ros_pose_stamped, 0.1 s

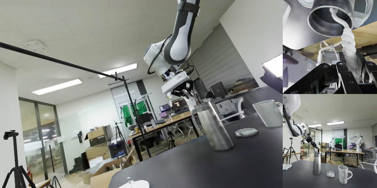R 662 141 297, 48 -47 -74, 58 81 -13, 23. Camera 21 411 263, 98 -3 21, 5 -94 -34
pose: {position: {x: 0.6622, y: 0.1408, z: 0.2973}, orientation: {x: 0.262, y: 0.896, z: -0.167, w: 0.316}}
gripper: {position: 0.0229}

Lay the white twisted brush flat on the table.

pose: {position: {x: 0.6618, y: 0.1410, z: 0.3070}, orientation: {x: 0.262, y: 0.897, z: -0.167, w: 0.316}}
gripper: {position: 0.0000}
